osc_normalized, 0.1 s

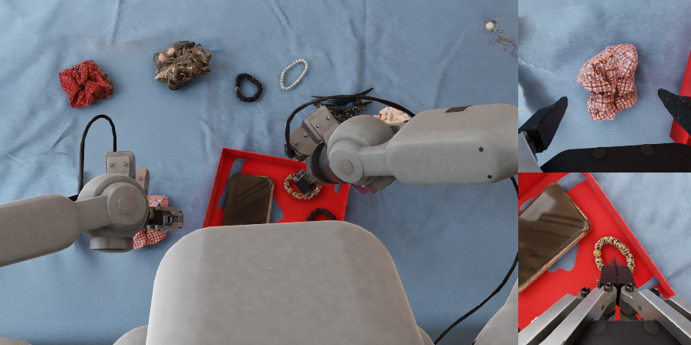R 438 -84 49, 20 18 -96, 64 -77 -1, 0. L 372 199 38, 20 0 -98, -3 -100 -1, 100. Camera -36 14 1327, 36 -1 -93, -4 -100 0

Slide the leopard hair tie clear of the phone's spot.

[-0.012, 0.008, -0.041, 0.000, 0.000, 0.000, 1.00, -0.020, -0.011, 0.087, 0.000, 0.000, 0.000, -1.00]
